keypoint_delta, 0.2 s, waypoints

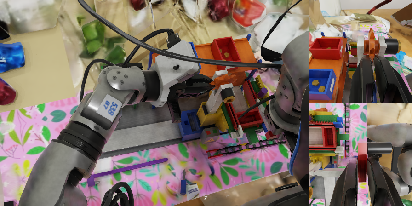R 249 497 211, 25 96 7, 27 0 -96, 10. L 142 517 300, 93 28 24, 25 0 -97, 5. Camera 715, 9 89 45, 100 -10 0

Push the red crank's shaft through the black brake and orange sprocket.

R489502500502500488495500507 L500500500499500506501500495
